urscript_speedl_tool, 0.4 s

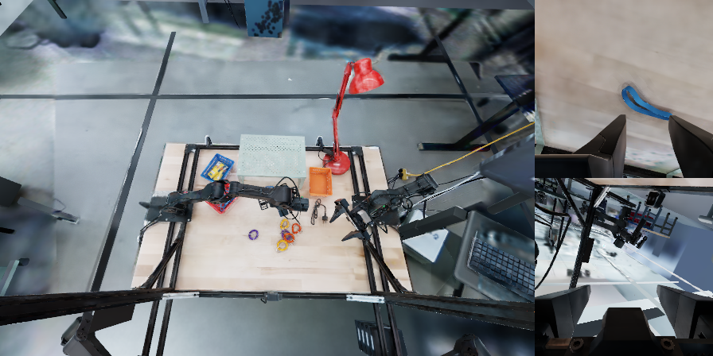R 278 845 176, -82 2 -58, 55 32 -77, 79. L 47 972 369, -6 86 50, -95 11 -30, 28. Camera 1043, 0 90 43, 100 0 0

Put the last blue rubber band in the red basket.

speedl(in_tool([0.000, 0.000, 0.000, 0.00, 0.00, 0.00]), a=5) # right
rq_move(0) # right
speedl(in_tool([-0.013, -0.022, 0.112, -0.02, -0.03, 0.00]), a=5) # left
rq_move(165) # left
